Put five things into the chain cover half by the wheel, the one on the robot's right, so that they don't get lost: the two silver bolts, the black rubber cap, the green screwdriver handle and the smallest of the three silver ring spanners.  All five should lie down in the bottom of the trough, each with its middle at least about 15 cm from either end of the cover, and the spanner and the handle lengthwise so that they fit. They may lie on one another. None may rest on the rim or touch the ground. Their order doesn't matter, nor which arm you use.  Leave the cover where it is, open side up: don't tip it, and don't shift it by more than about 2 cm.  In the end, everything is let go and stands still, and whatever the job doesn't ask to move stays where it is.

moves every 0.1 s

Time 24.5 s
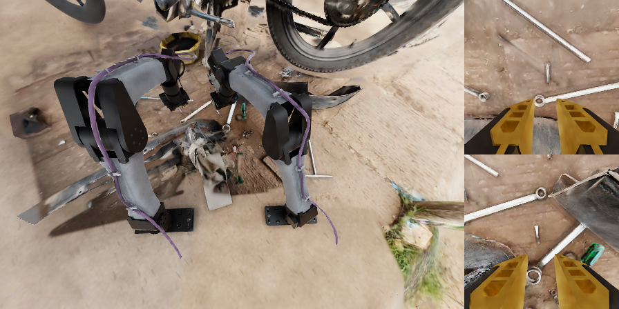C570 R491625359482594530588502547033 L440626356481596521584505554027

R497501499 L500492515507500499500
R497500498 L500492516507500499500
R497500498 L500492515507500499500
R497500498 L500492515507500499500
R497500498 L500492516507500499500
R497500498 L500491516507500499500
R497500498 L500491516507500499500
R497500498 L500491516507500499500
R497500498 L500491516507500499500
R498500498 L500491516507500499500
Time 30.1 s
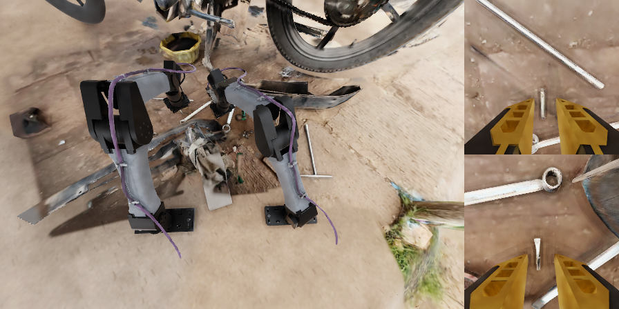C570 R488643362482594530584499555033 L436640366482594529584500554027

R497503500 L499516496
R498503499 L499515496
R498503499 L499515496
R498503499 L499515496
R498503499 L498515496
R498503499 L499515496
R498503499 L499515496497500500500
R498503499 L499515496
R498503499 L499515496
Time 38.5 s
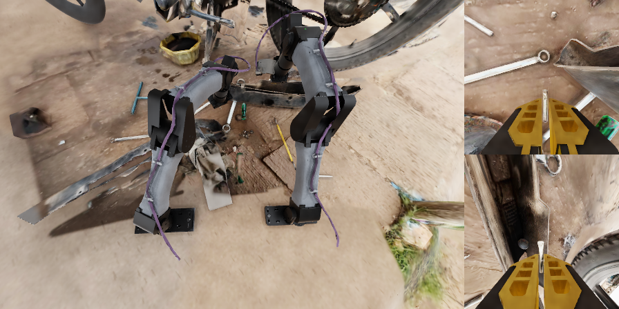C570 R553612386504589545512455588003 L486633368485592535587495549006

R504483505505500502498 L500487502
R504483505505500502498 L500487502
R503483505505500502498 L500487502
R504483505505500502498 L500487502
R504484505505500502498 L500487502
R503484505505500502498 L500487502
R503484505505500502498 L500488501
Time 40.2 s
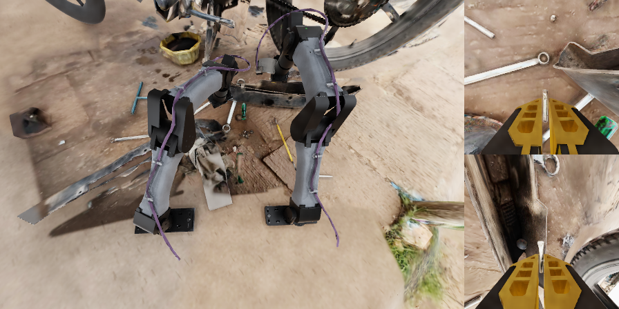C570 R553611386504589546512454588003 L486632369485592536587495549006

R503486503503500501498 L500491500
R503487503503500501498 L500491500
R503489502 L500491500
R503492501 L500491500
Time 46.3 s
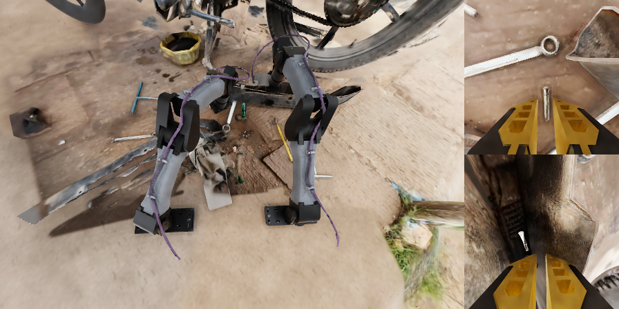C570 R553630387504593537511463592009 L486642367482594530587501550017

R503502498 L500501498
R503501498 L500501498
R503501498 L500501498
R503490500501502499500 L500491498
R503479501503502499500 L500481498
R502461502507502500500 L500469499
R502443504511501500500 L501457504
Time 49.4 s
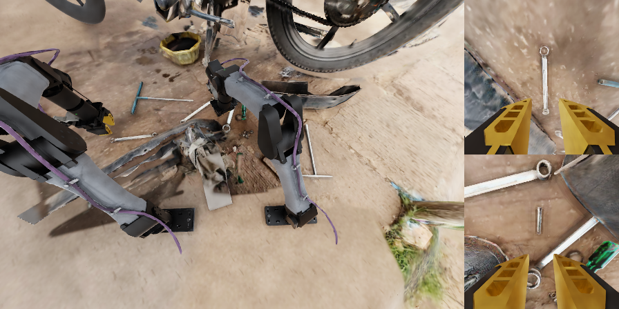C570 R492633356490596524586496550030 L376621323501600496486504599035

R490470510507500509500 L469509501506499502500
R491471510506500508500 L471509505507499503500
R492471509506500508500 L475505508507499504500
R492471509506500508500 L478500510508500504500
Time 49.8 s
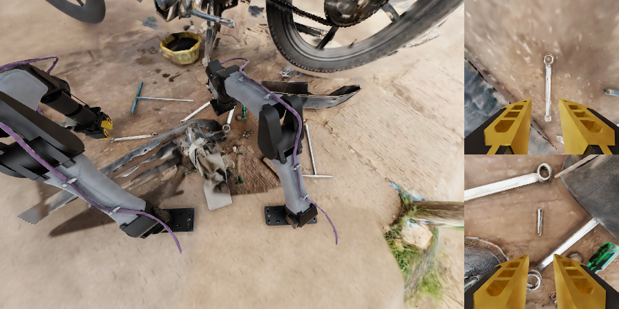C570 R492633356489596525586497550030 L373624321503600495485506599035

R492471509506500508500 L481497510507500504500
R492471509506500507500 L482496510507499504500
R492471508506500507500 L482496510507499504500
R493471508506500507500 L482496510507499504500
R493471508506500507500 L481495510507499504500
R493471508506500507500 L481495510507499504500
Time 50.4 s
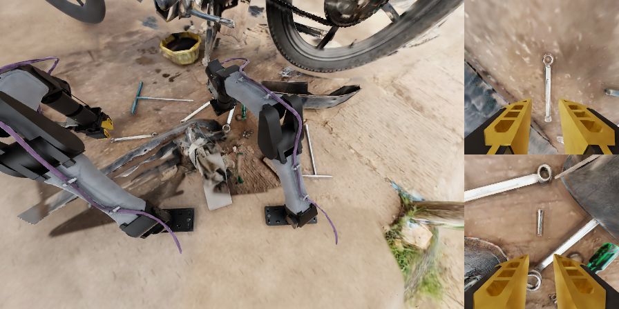C570 R491633356489596525586497550030 L373625321503600495486506599035

R492471508506500507500 L481495510507499505500
R493471508506500507500 L482494509507499505500
R493474508505500507500 L482494509507499505500
R494480507504500506500 L482494509508499504500
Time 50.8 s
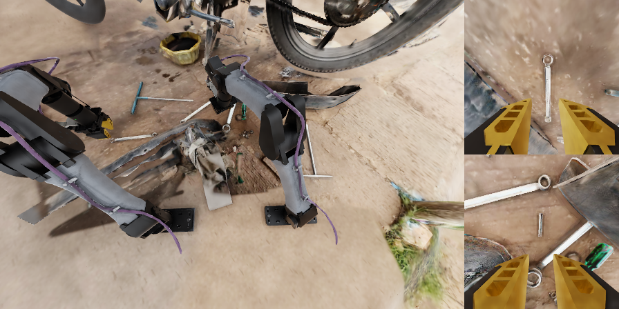C570 R491630357487595527586498550030 L372625321503600495486506599035

R495483506503500505500 L482494510508499504500
R495484506503500505500 L482494509507499504500
R495484506503500505500 L482494509507499505500
R495484506503501505500 L482494509507498505500
R495484506503501505500 L482494509507498505500
R496483506503500505500 L482494509507499504500
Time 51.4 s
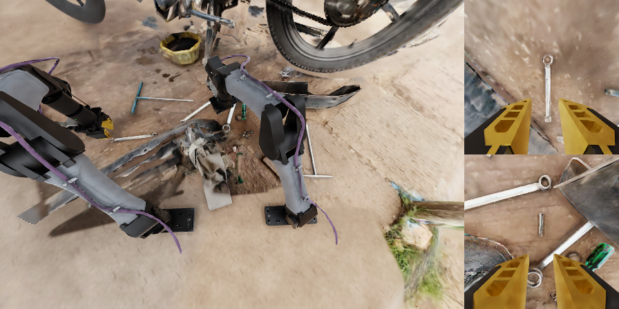C570 R491630357486595527587498550030 L373625321503600495487505599035

R496484506503500504500 L482494509507499504500
R496484506503500504500 L482494509507498504500
R496484507503500504500 L482494509507498505500
R496484506503500504500 L482494509507498505500
R500500500500500500500 L500500500500500500500
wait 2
L497499500
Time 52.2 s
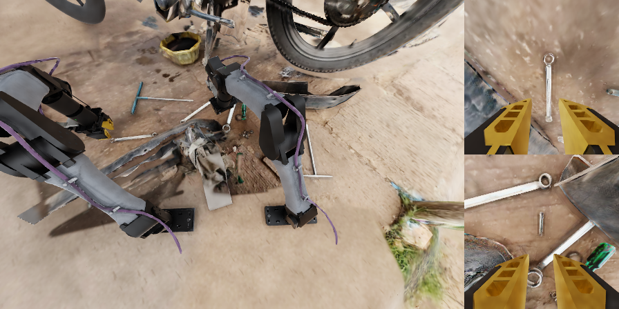C570 R491630356487595527587498550030 L373625321504600494487506599035

R499498501 L497499501
R499498501 L497499501
R499498501 L497499501
R499498501 L499500500500500500500
R499498501 L500500500
R499498501
R499498501
R499498501
R499498501
R499498501
R500498501
R500498501
R499498501
R500498501
R500498501
R499498501
R500498501
R500498501
R499498501
R494508510502501502500 L495514503503499501500
R490516518503501503500 L492525504504499502500
R489517519503501504500 L490525506505499503500
R489524519503501503500 L486523510507498504500
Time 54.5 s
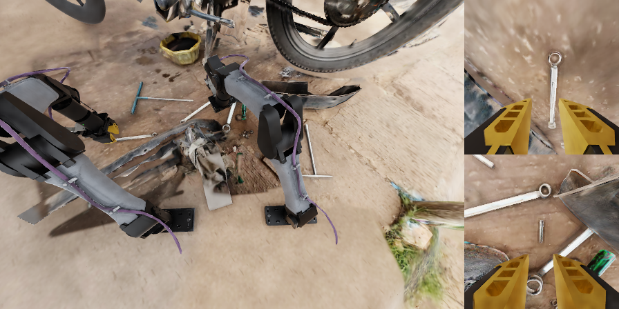C570 R489631359485594530587498550030 L374631319505600493487508599035

R491528515501501502500 L485521513508498505500
R491526515501501503500 L486523511507498504500
R492521513501501503500 L487519509506499503500
R494519511 L488516508505499503500
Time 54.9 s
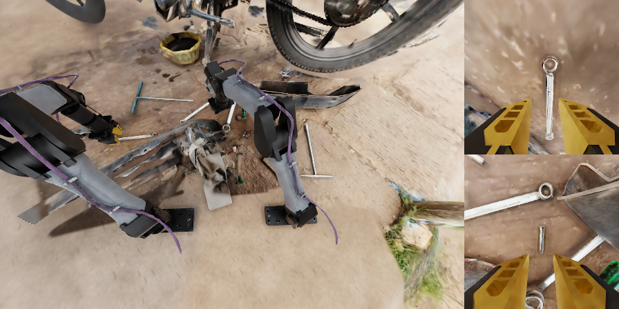C570 R487637362484594530587499549030 L373637321503600496487505599035

R495518511 L489514507504498503500
R495518510 L490513505504498502500
R496517508 L490511504503498502500
R497518507 L491511503503499501500
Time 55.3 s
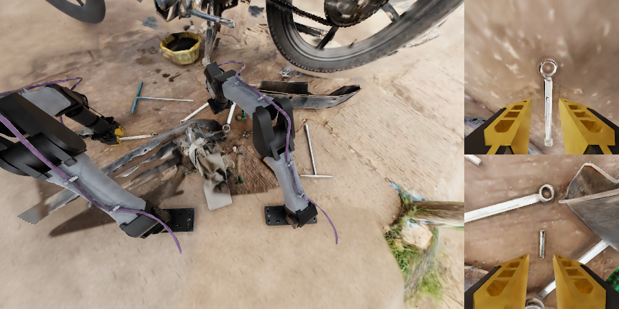C570 R487638363484594531587499549030 L373639321502600496487504599035

R496518508 L491511504503499501500
R496519508 L491513503503499501500
R496519508 L491513502502498501500
R497517506 L492510502502498501500
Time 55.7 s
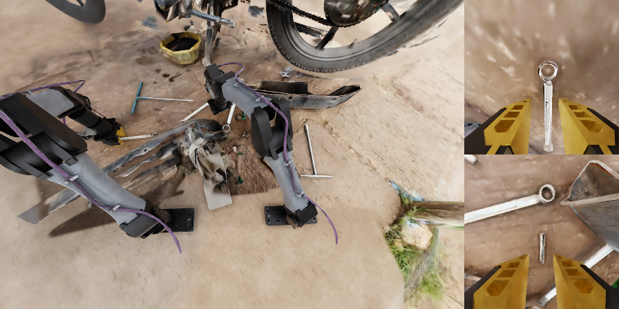C570 R486641364484594531587499549030 L373642321503600496487504599035

R498515506 L491507503503498502500
R498512506 L491504503503499502500
R498512505 L491503503503499502500
R498512505 L491502503503499502500
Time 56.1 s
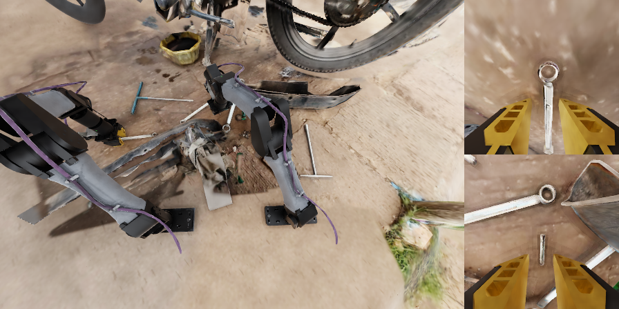C570 R486641364484594531587499549030 L373643321503600496487504599035

R498513505 L491503503503498502500
R499513505 L491502503503498502500
R499513505 L491502503503498502500
R499513504 L491503503503499502500
R499513504 L491502503503499502500
R499513504 L491502503503499502500
R499513504 L491502503503498502500
R499513504 L492502503503498501500
R499512503 L492502503503498501500
R499509504 L491502503503499502500
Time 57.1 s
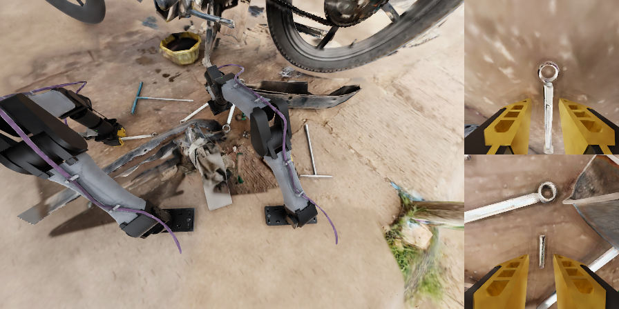C570 R486642364484594531587499549030 L373643321503600496487504599035

R498507504 L491503503503499502500
R498507504 L491502503503499502500
R499507503 L491502503503498502500
R499508503 L491502503503498502500
R499508503 L491502503503498502500
R499508503 L491502503503499502500
R499508503 L492503503503499501500
R499508503 L492502503503499501500
R499508503 L491502503503498502500
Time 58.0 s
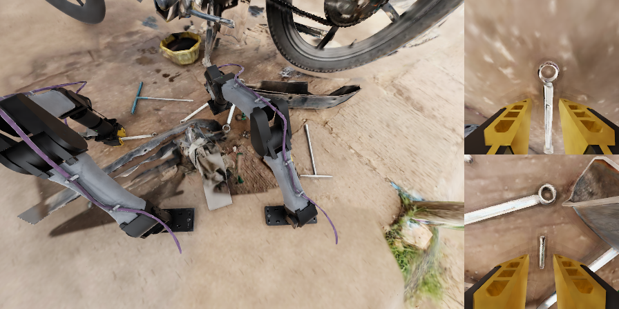C570 R486642365483594531587499549030 L373643321503600496487504599035

R499508503 L491502503503498502500
R500507502 L491502503503499502500
R500504501 L491502503503499502500
L491502503503499502500
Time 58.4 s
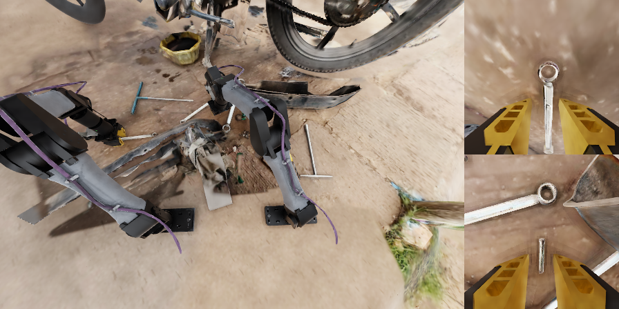C570 R486643365483594531587500549030 L373643321503600496487504599035

L491502503503498502500
L491502503503498502500
L491502503503499502500
L491502503503499502500
L491502503503499502500
L491502503503499502500
L491502503503498502500
L493502502502499502500
L493502502
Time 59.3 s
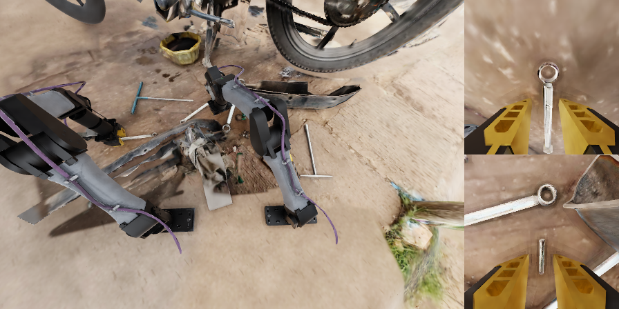C570 R486643365482593531587500549030 L373643321503600497486504599035

L494502502
L494502502
L494502502
R500500500500500500471 L496501501501499501465
R499499501500500500470 L499501500500500500465
R499499500500500500489 L502500498499500499486
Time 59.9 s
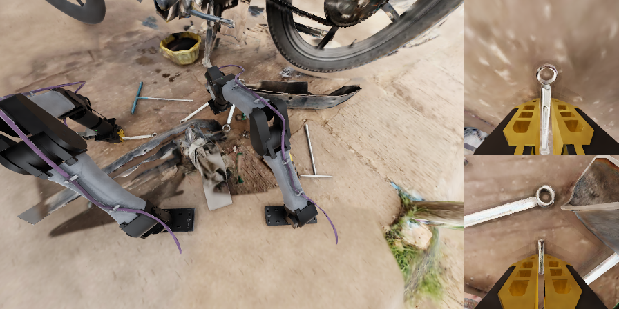C570 R486643366482593532587500548004 L372643322502600498486502599011

L502500497499500499489
L502500498499500499489
L502500497499500499489
L502500497
L502500497
L502500497
L502500498
L502500498
L501500498
L501500498
L502500498
L501500498
L501500497
L502500498
L501500498
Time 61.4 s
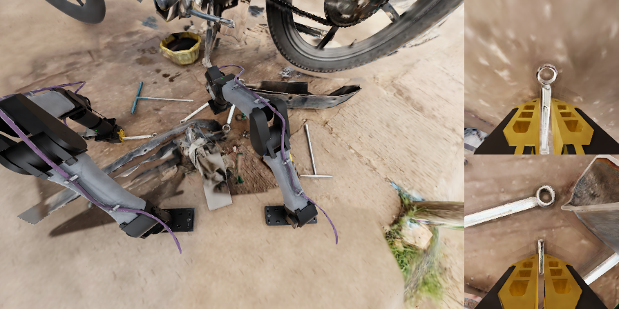C570 R486643366482593531588500548004 L372643322502600498486502599011

L501500497
L501500498
R500490501 L501490498
R500480501 L501480498
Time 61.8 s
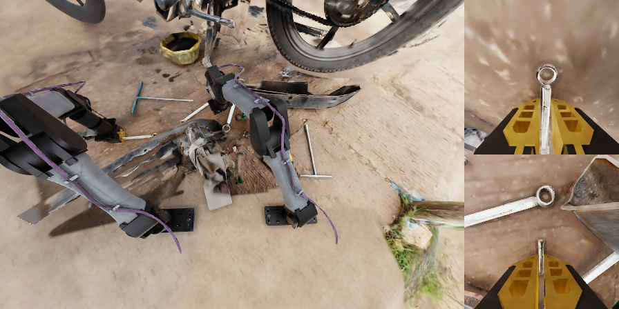C570 R486642366482593531588500548004 L372643322503600498486502599011

R500469501 L501468499
R501465499501500501497 L500455499
R504457498502500501497 L499437500
R507450496503500501497 L501425499
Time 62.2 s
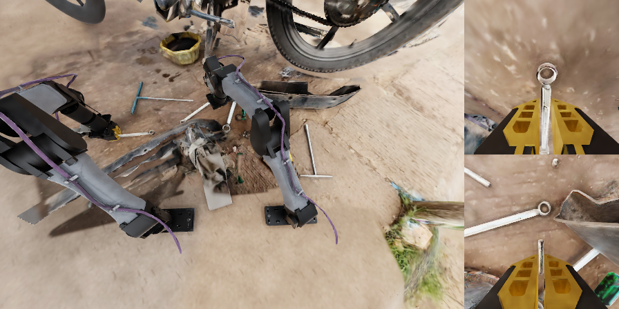C570 R485634367482593532588500548004 L371635323503600497486503599011

R508429499506500503498 L506413497
R510410503509500505497 L512406495
R524402508513496503497 L539421498499505500490
R538405510515492500497 L566441500499510499490
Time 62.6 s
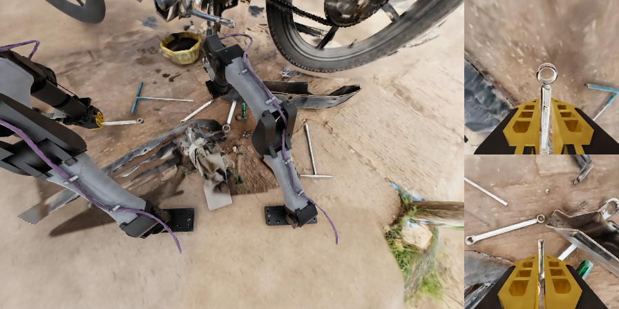C570 R488616369479590539587500549004 L372615325501600500487500599011

R561433512513483487497 L589462503498513497490
R574451517514475478497 L596473510500515498490
R581467520513470471497 L591477514502513500490
R584476520511467468497 L584479516505511501490
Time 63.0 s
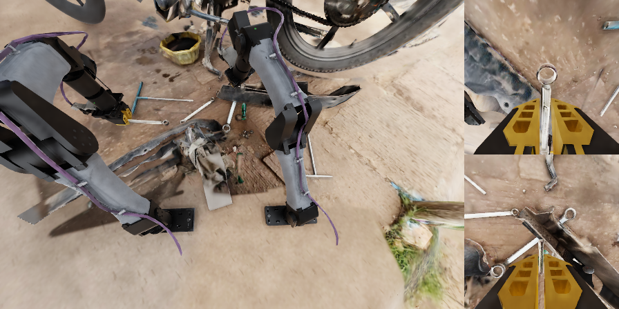C570 R510607375486589543575481563004 L403612327504600493507507600011

R581476520511466469497 L581479521508510502490
R577476520510466470497 L581479522509510502490
R570475519510467472497 L582480523509510501490
R563475518510469474497 L582480522509510500490
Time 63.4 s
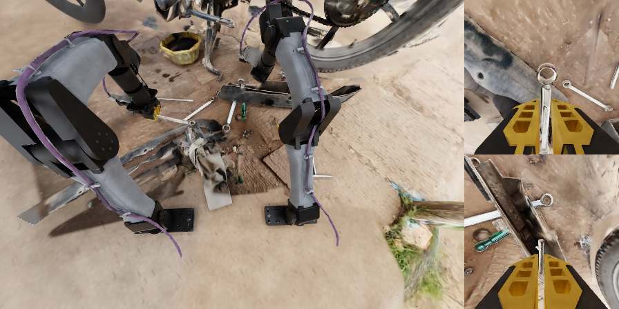C570 R535605382496589546548462579004 L430611333502600494522505597011

R554482516509470476497 L582480521508509499490
R548485517509471478497 L583480521508509499490
R536490516508477484497 L582481523508509499490
R527487516508483489497 L580489520505510498490
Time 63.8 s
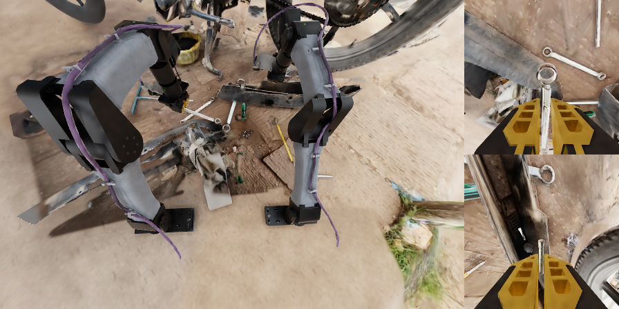C570 R550608385501589545522456587004 L457608340502600502537497593011

R514490513507489493497 L572498514501509499490
R505496510504492496497 L565501510500508499490
R500497509504494497497 L555504506499504499490
R499497508504496498497 L549506503
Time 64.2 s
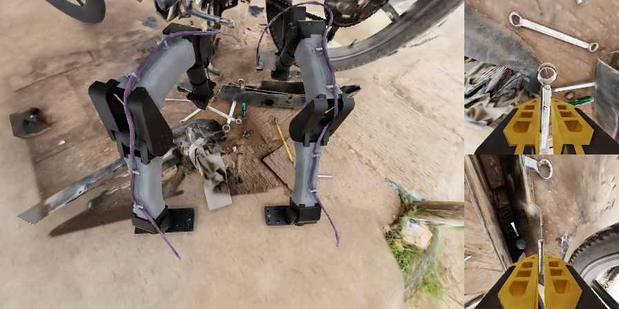C570 R552608387502588548515453587004 L478612345503600504546495589011

R500499504502497498497 L539509501498500500490
R500499504502497499497 L532511500
R500498504502497499497 L524508499
R500498504502498499497 L520504498
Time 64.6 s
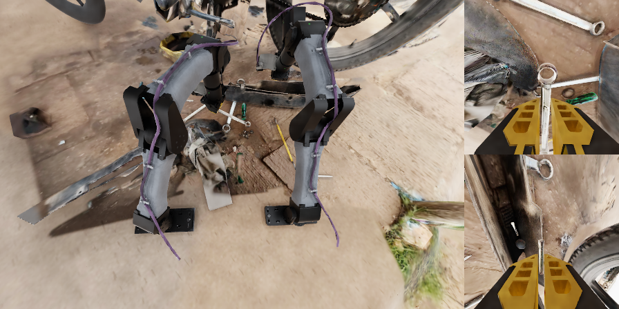C570 R552608387502588548515453587004 L487618347502600502547497588011

R500498504502498499497 L514497498
R500498504502498499497 L509493497
R500498504502498499497 L507491496
R500498504502498499498 L506491496
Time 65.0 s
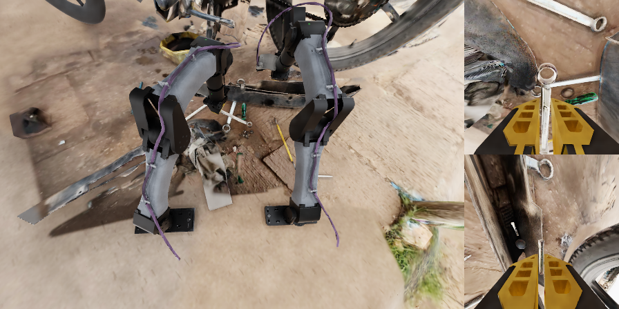C570 R552608387502588547515453587004 L489619347502600502546497589011

R500498504502498499497 L506491496
R500498504502498499497 L506491496
R500498504 L506491496
R500498504 L505493496
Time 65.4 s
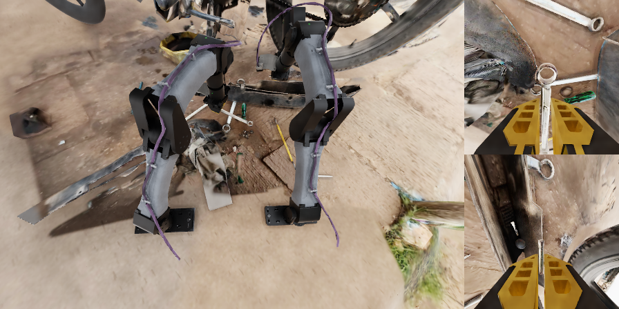C570 R552608387502588547513453587004 L489618347503600503546496589011

R500498504 L503496496
R500497504 L501498497
R500497504 L500498499
R500497503
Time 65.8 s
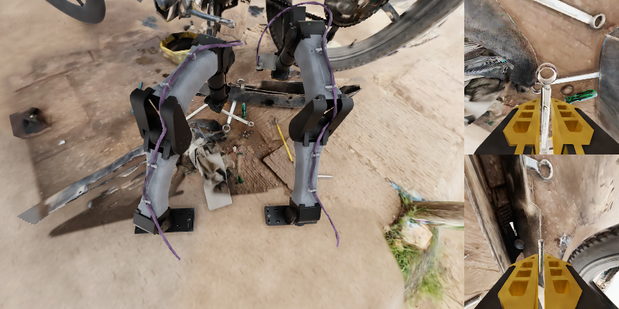C570 R552607387502588548513452587004 L490617346502600502546497589011

R500499502
hold
hold
hold
hold
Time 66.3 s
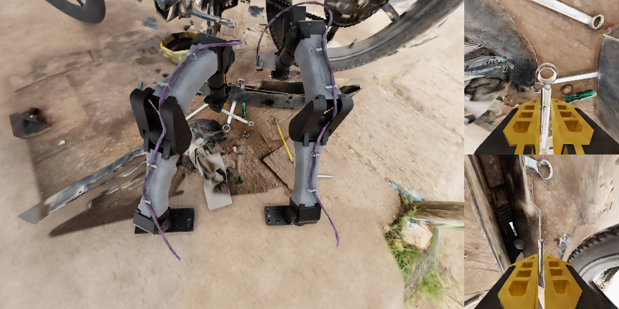C570 R552607387502587548513452587004 L490617346502600502546497589011

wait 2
R501510500498500498497
R502521499496501497497
R503531498494501497497
R503537498492501498497
R503539498492501498497
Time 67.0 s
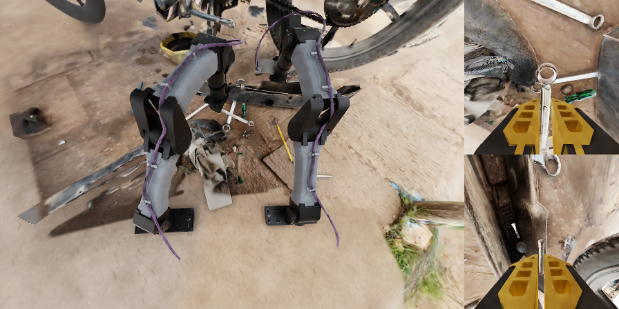C570 R552615388502590544512456589004 L490617346502600502546497589011

R503535498493501499497
R503523496495501499497
R502517497496501499497
R502517497496501498497
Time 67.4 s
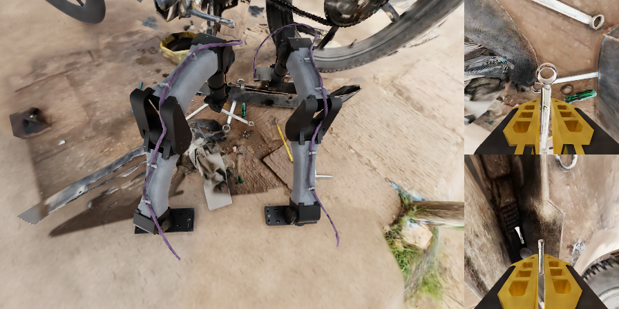C570 R552623387503592540512460591004 L490617346502600502546497589011

R502517497496501498497
R502513497497501498498
R503509498498501497497
R503508498498501497497
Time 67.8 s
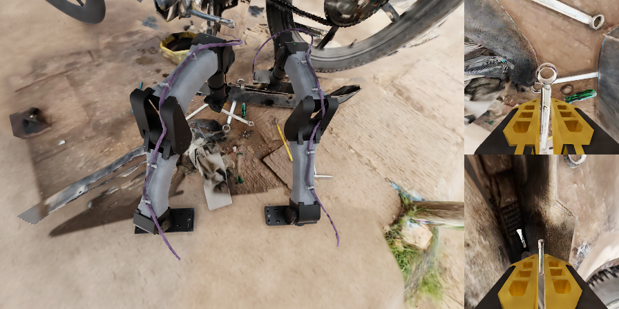C570 R552626387503592538512462592004 L490617346502600502546497589011

R503512497497501497497
R503513497497501497497
R503510497498501497497
R503505498499501497497
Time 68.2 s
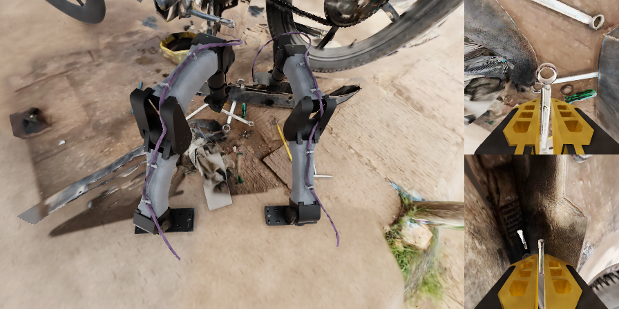C570 R553629387504593536512463592004 L490617346502600502546497589011

R502504497499501498497
R502503497499501498498
R502503497499501498497
R502503497498501498497
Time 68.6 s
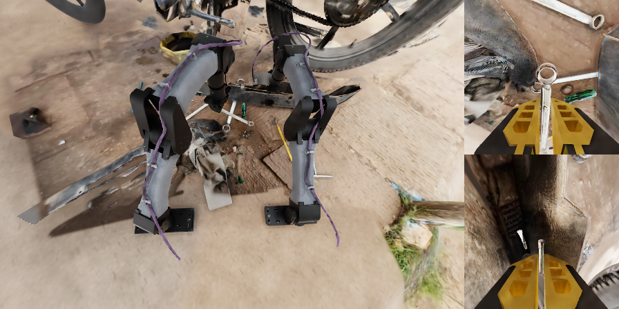C570 R553629387504593537511463592004 L490617346502600502546497589011

R502503497498501498497
R502503497498501498497
R502503497499501498498
R502503497
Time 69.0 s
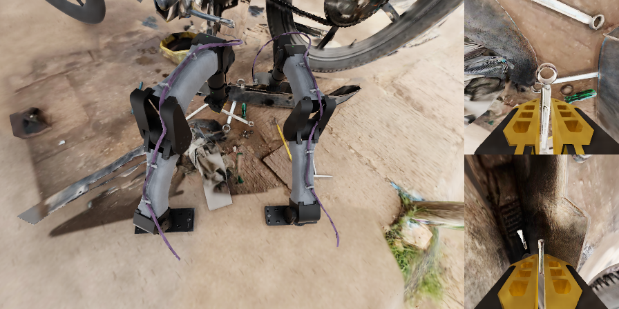C570 R553629387504593536511463592004 L490617346502600502546497589011

R502504497499501498498
R502503497499502498497
R502503497498502498497
R502503497499502498514
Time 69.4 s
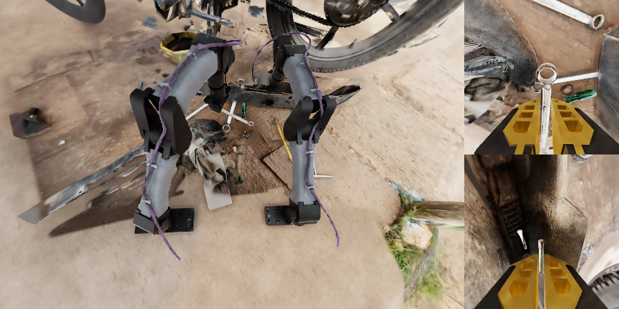C570 R553629387504593537511463592005 L490617346502600502546497589011

R502503497499501498509
R502503497498501498506
R502503496498502498500
R502503496498502498500
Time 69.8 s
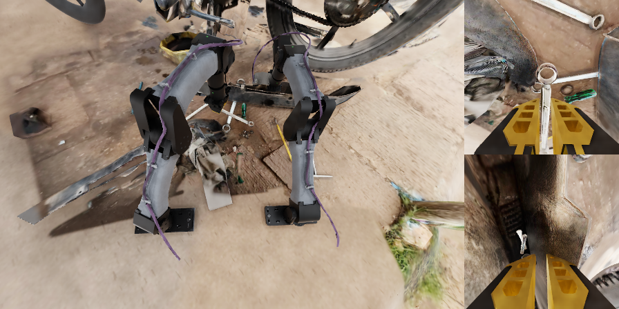C570 R553629387504593537511463592011 L490617346502600502546497589011

R502503496
R502503496
R502503496
R502503496
R502503496
R502503496
R502503496
R502503496
R502503496
R502503496
R502503496
R502503496
R502503496
R502503496
R502492498501502498500
R502481499503502499500
R502462500506502499500
R502445501510502499500
R502421500515502500500
R501400499519502500500
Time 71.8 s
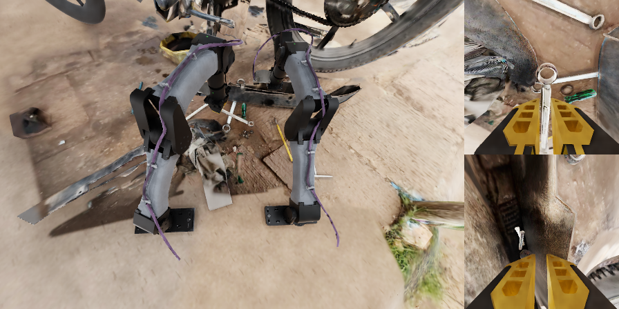C570 R553623387505591540511459591012 L490617346502600502546497589011

R489405477514504505512
R477424456507506508512
R465454435497508512519
R456470432494509514513
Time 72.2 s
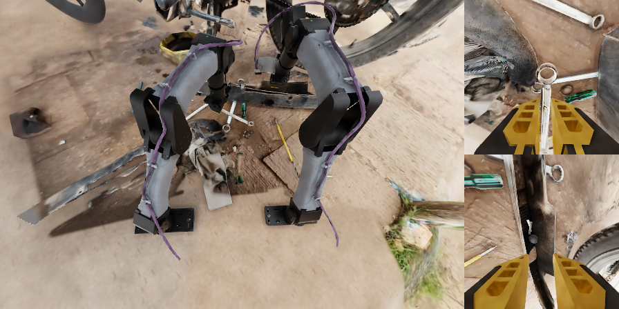C570 R548604373502590543516458589032 L490617346502600502546497589011

R454478430491511516511
R456479427490512518505
R461476426489513518500
R464474422487513518500
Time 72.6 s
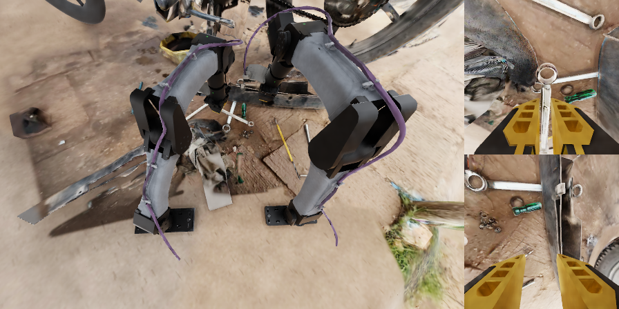C570 R534601354493594534529470591040 L490617346502600502546497589011

R466476426486512518500
R468482428484512517500
R473494436485510515500
R476504442486509513500
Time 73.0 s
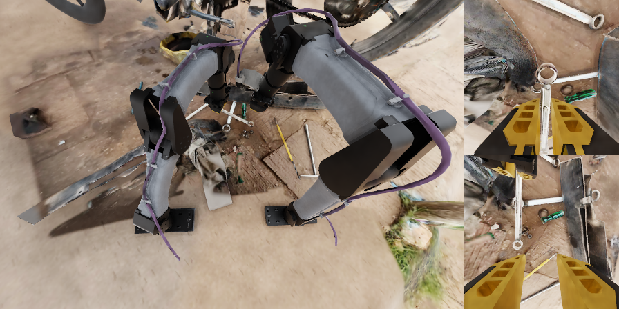C570 R525598337483596524539484591040 L490617346502600502546497589011

R484513459490507510500
R489516476493506508500
R492512491498505507500
R493508497500504506500
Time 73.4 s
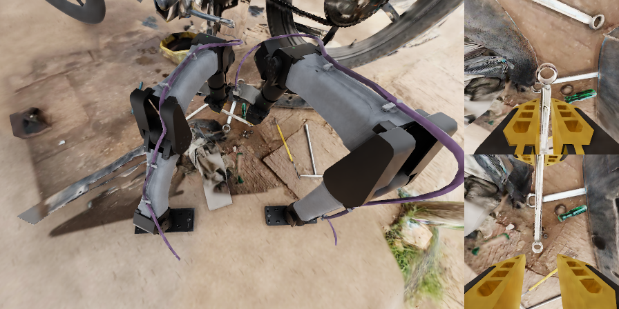C570 R523606330480597516544494590040 L490617346502600502546497589011

R494501497501503505500
R495497496501502505500
R496495495500501504500
R497494493500501504500
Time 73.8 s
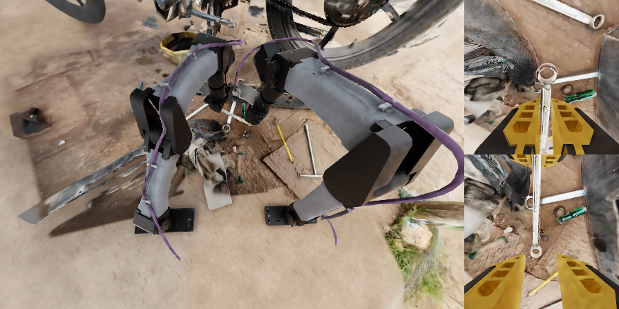C570 R522607331479596517545494589040 L490617346502600502546497589011

R497494493499501504500
R497494492499501503500
R498494492499501503500
R498494492499501503500
R498494492499501503500
R498494492499501503500
R498494492499501503500
R498494492499501503500
